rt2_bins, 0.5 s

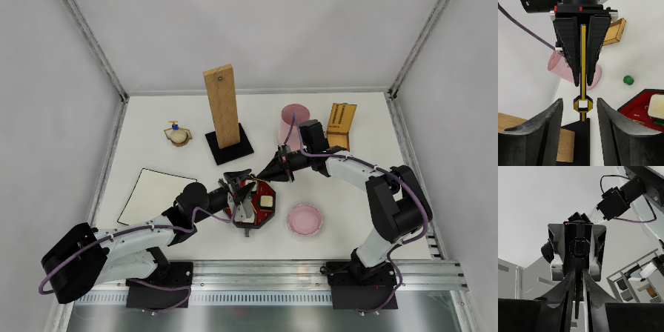R 234 -11 215, -18 96 -22, -57 -28 -77, 6. L 228 24 213, 48 -88 -5, -61 -29 -74, 36. Camera -160 2 970, 49 3 -87, 0 -100 -3

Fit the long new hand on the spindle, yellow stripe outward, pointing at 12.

0 128 128 128 128 128 128 255 128 128 128 128 128 128 149
